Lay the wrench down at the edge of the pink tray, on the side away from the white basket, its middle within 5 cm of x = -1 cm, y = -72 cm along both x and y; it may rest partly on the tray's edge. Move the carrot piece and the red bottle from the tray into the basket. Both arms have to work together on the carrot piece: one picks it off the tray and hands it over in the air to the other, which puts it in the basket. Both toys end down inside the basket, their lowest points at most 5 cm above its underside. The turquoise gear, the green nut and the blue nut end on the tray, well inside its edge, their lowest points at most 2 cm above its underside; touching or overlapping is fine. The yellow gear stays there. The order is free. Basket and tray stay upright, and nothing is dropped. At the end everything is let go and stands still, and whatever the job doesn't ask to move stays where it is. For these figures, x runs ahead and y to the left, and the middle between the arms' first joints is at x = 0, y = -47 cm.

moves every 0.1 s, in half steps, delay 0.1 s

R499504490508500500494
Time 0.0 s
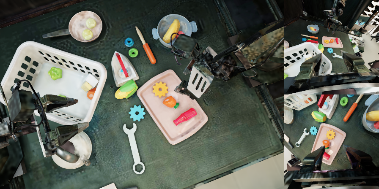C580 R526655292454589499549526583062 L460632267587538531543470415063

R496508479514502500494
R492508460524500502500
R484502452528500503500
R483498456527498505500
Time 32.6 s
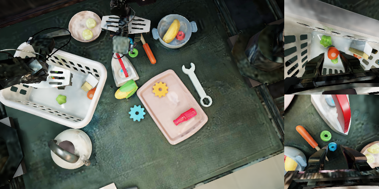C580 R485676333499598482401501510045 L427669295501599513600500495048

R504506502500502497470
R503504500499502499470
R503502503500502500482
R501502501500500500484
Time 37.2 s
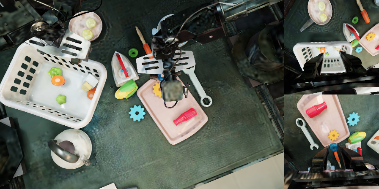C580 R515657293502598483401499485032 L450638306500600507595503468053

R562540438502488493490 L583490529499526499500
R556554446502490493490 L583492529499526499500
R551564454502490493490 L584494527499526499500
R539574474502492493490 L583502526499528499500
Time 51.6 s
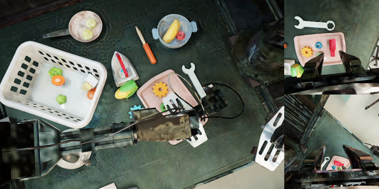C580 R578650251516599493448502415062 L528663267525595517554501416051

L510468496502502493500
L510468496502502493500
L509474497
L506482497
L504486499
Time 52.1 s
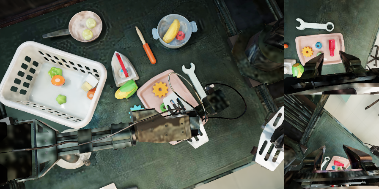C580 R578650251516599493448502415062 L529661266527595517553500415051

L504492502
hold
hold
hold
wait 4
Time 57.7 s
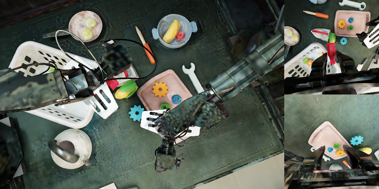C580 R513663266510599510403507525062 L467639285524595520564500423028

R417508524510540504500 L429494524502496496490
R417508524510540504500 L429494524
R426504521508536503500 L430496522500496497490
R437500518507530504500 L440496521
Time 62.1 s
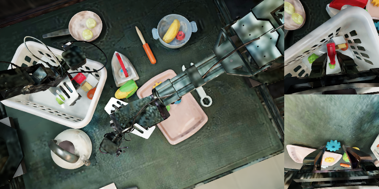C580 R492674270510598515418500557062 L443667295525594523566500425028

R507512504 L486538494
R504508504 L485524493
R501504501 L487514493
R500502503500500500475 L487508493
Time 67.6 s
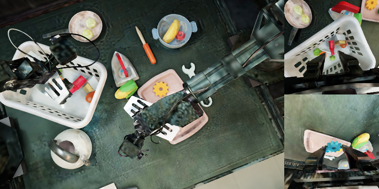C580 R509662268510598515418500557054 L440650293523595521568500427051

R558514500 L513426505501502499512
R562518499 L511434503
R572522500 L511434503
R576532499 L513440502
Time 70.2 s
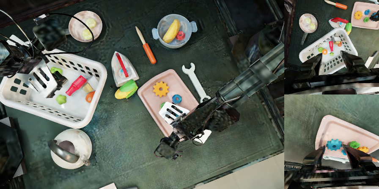C580 R532673268513598517418501557062 L441633294524595522567500426062

R492428494
R490432493
R489440491
R490454490496500504500
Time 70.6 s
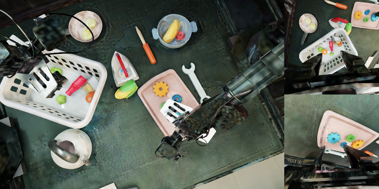C580 R531663268513598518418501558062 L441633294524595522567500426062

R492460491
R492464491
R492464491496498504500
R490464490496498504500
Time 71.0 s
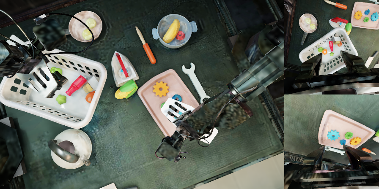C580 R531660268513598518419501558062 L441633294524595522567500426062

R490468490496498504500
R492470491496498504500
R492470491494498503500
R492470491494498503500
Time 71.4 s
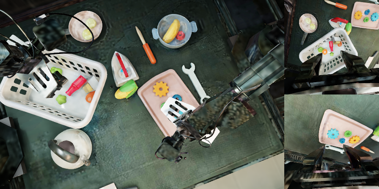C580 R531657268513598518418501558062 L441633294524595522567500426062

R493476490496498504500
R492480491496500504500
R492482491496500504500
R492482491496498504500
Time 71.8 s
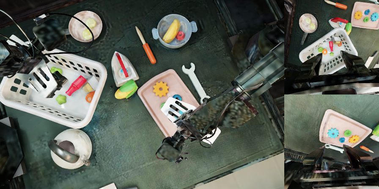C580 R531656268514597518418501558062 L441633294524595522567500426062

R492482491496500504500
R492482491496500504500
R494488494
R496492496
R497496497
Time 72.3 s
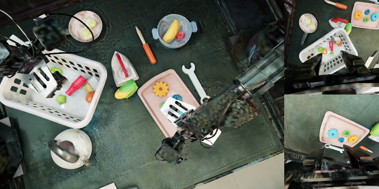C580 R530654267512598516418501558062 L441633294524595522567500426062

hold
hold
hold
hold
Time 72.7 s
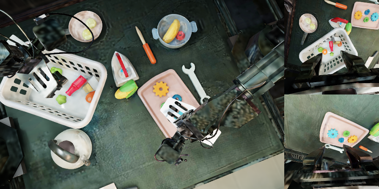C580 R530654267512598516418501558062 L441633294524595522567500426062

hold
hold
hold
hold
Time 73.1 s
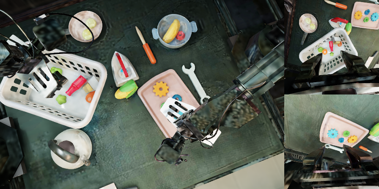C580 R530654267512598516418501557062 L441633294524595522567500426062

hold
hold
hold
hold
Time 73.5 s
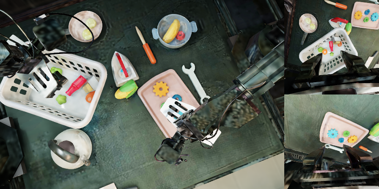C580 R530654267512598516418501557062 L441633294524595522567500426062

done
